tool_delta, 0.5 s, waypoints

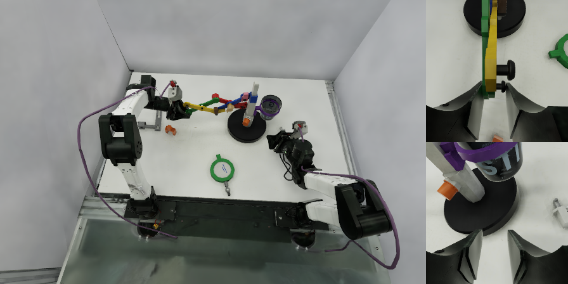R 265 830 468, -26 25 93, 93 34 17, 34. L -110 768 551, 94 34 8, 8 1 -100, 27. Camera 930, 0 88 47, 100 0 0

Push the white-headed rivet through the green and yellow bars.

R489571502507497469500 L500500500500500500473
